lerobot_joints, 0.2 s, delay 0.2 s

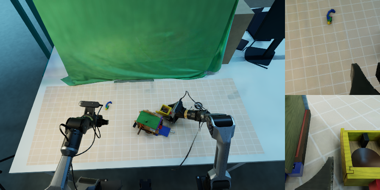R joints 2 126 -60 -78 -49 32, 432 -121 18, 42 75 -51, 88 -48 1, 85. L joints -11 61 -62 -1 60 2, 277 259 253, 54 -8 -84, -14 -99 0, 27. Camera -112 33 1027, 56 0 -83, -2 -100 -2
{"right_j1.pos": 1.9, "right_j2.pos": 126.1, "right_j3.pos": -60.0, "right_j4.pos": -78.5, "right_j5.pos": -49.4, "right_j6.pos": 32.0, "right_grip.pos": 85, "left_j1.pos": -10.6, "left_j2.pos": 61.3, "left_j3.pos": -62.0, "left_j4.pos": -1.1, "left_j5.pos": 60.3, "left_j6.pos": 1.6, "left_grip.pos": 27}

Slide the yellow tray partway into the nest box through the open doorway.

{"right_j1.pos": 2.0, "right_j2.pos": 126.1, "right_j3.pos": -60.1, "right_j4.pos": -78.3, "right_j5.pos": -49.2, "right_j6.pos": 31.9, "right_grip.pos": 81, "left_j1.pos": -10.6, "left_j2.pos": 61.3, "left_j3.pos": -62.0, "left_j4.pos": -1.1, "left_j5.pos": 60.3, "left_j6.pos": 1.6, "left_grip.pos": 26}
